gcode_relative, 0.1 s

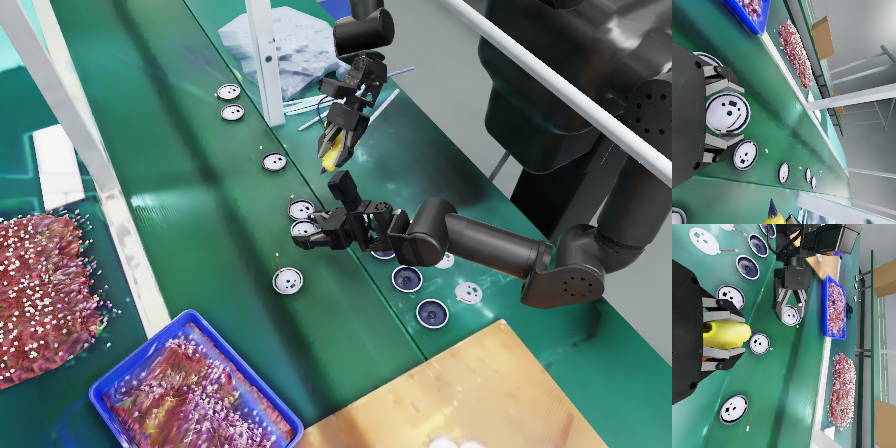R 274 -266 118, 62 28 -73, 35 -93 -6, 41. L 405 -147 66, 58 -67 -47, -80 -57 -17, 66. Camera 644 456 963, -27 -52 -81, -88 48 -1

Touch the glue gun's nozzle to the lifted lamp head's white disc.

T1 G91 G1 X-1.9 Y-5.5 Z-5.6 A-0.1 B-3.0 C-0.1 S31.1
T2 G91 G1 X0.1 Y0.2 Z-5.5 A-0.4 B2.4 C2.6 S56.2
